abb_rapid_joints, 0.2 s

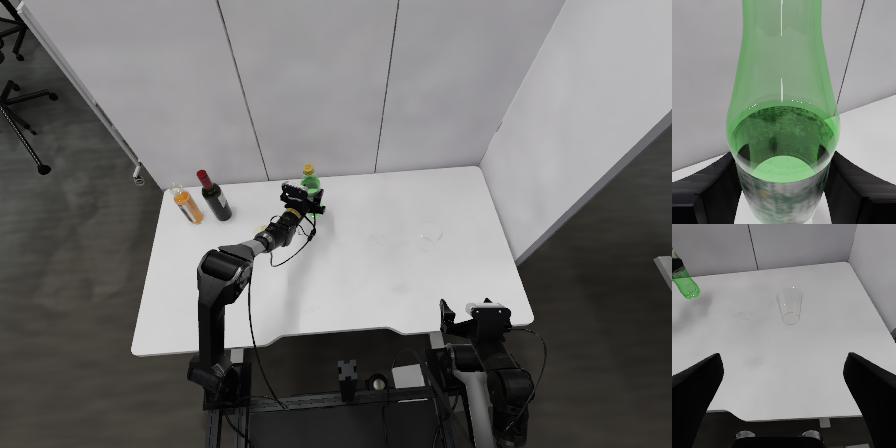R joints -4 1 -29 3 65 0, 103 -303 249, 86 3 -51, -2 -100 -9, 99. L joints -27 123 -73 1 -31 0, 533 53 149, 86 -42 -27, -44 -90 0, 55. Camera -136 -6 1068, 51 -1 -86, -6 -100 -3
T_ROB_R: MoveAbsJ [-4.2,0.6,-28.7,3.2,64.9,0.0], vmax, fine, tool0;
T_ROB_R: g_MoveTo 99.3;
T_ROB_L: MoveAbsJ [-26.7,123.3,-73.2,0.6,-30.6,0.1], vmax, fine, tool0;
T_ROB_L: g_MoveTo 54.9;

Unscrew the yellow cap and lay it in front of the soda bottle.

T_ROB_R: MoveAbsJ [0.5,5.2,-28.8,3.3,61.8,2.7], vmax, fine, tool0;
T_ROB_R: g_MoveTo 58.5;
T_ROB_L: MoveAbsJ [-28.7,123.4,-72.1,-0.6,-32.7,5.1], vmax, fine, tool0;
T_ROB_L: g_MoveTo 15.2;
